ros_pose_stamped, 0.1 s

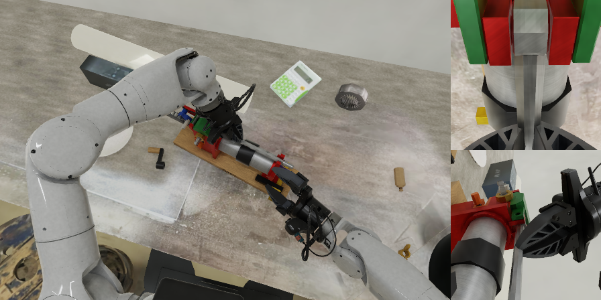R 374 -101 184, 52 85 -10, 22 -2 97, 89. L 476 18 159, -13 -49 -86, 96 -27 1, 12. Camera 105 -29 965, 38 9 -92, 23 -97 0
right_pose: {position: {x: 0.3736, y: -0.1007, z: 0.1837}, orientation: {x: 0.272, y: 0.690, z: 0.661, w: 0.116}}
right_gripper: {position: 0.0886}
left_pose: {position: {x: 0.4759, y: 0.0185, z: 0.1593}, orientation: {x: 0.770, y: 0.581, z: -0.208, w: 0.162}}
left_gripper: {position: 0.0117}

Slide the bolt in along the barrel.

right_pose: {position: {x: 0.3736, y: -0.1007, z: 0.1838}, orientation: {x: 0.272, y: 0.690, z: 0.661, w: 0.116}}
right_gripper: {position: 0.0890}
left_pose: {position: {x: 0.4760, y: 0.0186, z: 0.1592}, orientation: {x: 0.770, y: 0.581, z: -0.209, w: 0.162}}
left_gripper: {position: 0.0264}
